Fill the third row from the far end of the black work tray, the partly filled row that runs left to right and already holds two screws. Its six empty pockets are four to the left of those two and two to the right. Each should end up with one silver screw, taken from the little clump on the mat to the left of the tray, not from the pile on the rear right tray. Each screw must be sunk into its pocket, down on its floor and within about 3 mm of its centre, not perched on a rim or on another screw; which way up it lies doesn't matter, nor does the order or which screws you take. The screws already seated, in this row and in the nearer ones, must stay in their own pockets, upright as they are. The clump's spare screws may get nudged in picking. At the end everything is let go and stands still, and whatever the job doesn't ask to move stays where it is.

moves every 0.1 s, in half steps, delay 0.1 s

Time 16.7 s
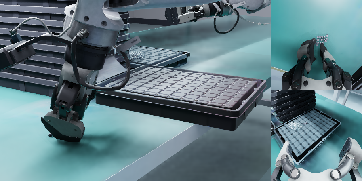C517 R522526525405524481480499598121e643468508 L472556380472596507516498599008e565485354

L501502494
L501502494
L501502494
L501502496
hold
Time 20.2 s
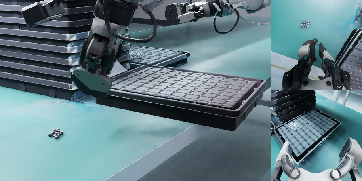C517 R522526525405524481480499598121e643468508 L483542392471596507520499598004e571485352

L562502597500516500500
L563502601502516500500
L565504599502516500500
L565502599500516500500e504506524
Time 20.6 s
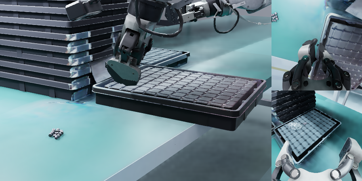C517 R522526525405524481480499598121e643468508 L495543411472595510531499595004e575487355

L565502599500518500500e500506526
L561500600502518500500
L558498598502516500500
L557500590500514500500
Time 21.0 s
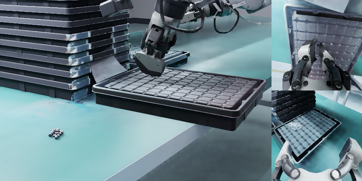C517 R522526525405524481480499598121e643468508 L507543430473595513541499591004e576488361

L554502584500510500500
L541500562
L530500546
L514500522
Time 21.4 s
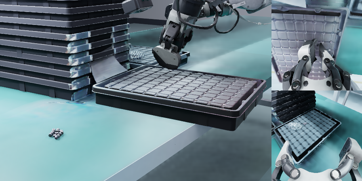C517 R522526525405524481480499598121e643468508 L516544444473595514545499589004e577490369

L508500509
hold
hold
L500506502
L499512504
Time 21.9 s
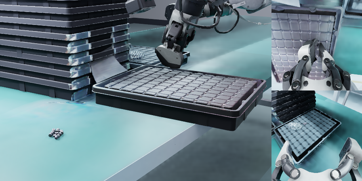C517 R522526525405524481480499598121e643468508 L517544446473595515545499589004e577490370

L499514504
L501512504
L501510504
L501508504
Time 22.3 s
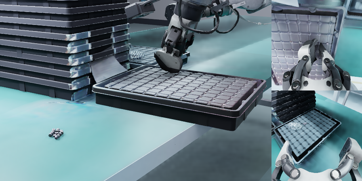C517 R522526525405524481480499598121e643468508 L517546446473595514545499589004e577490371

L500506502
hold
hold
L500500502500500500514
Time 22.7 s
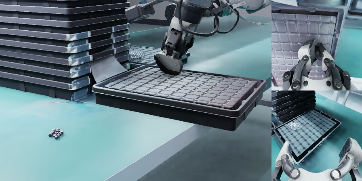C517 R522526525405524481480499598121e643468508 L517547446473595514545499589004e577490371

L500500502500500500505
hold
hold
hold
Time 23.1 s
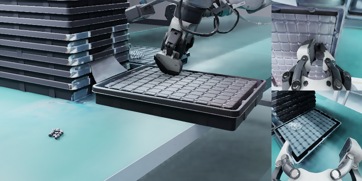C517 R522526525405524481480499598121e643468508 L517548446473595514545499589008e577490371

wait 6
L494488491
L489474484
L467478449500504500500
L451486421500506502500
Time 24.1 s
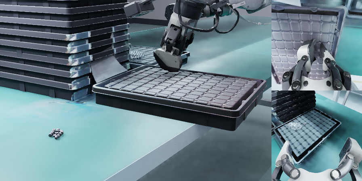C517 R522526525405524481480499598121e643468508 L516545444474596515546499589008e577489368

L437494397498508502500
L435496397500512500500
L430498392498510502500
L432496392498510502500
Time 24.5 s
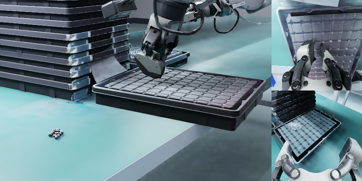C517 R522526525405524481480499598121e643468508 L505544425476596517554498584008e574487356

L436496393498510500500
L432498392498510502500
L434498391498512502500e467462434
L435498389498510500500e465458437
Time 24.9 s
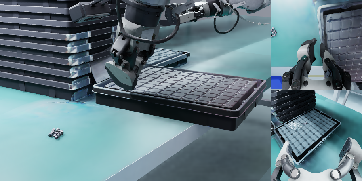C517 R522526525405524481480499598121e643468508 L493544405478595520562498579008e569481344

L431500390496510501500
L432502392498512500500
L436514403498508500500
L439524409498504500500
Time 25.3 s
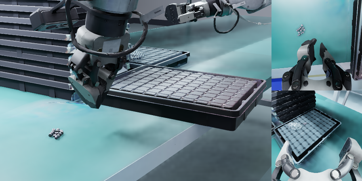C517 R522526525405524481480499598121e643468508 L481545384480596521569498572008e563475335

L461532446
L475532470
L491518495
L498504502
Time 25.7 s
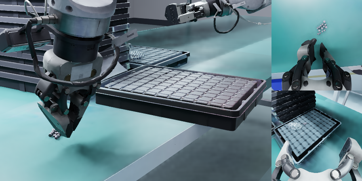C517 R522526525405524481480499598121e643468508 L474551374481596521570498572008e559473334

L496498503
hold
hold
hold
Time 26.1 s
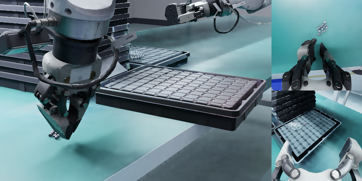C517 R522526525405524481480499598121e643468508 L473552374481596521570498572008e558473335

hold
L493508507
L490516512
L490516514
L493514509
L493512507
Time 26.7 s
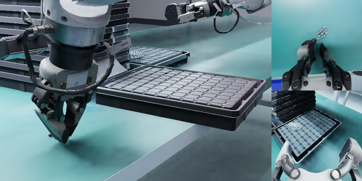C517 R522526525405524481480499598121e643468508 L472554376480596521570498572008e557474337

L497510505
L495506505
L493506505
L491504508
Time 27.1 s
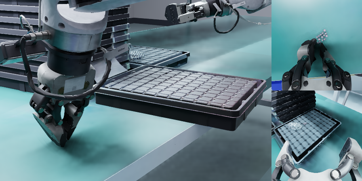C517 R522526525405524481480499598121e643468508 L471556377481596521570498572008e555475339

L493502507
L497500505
hold
hold
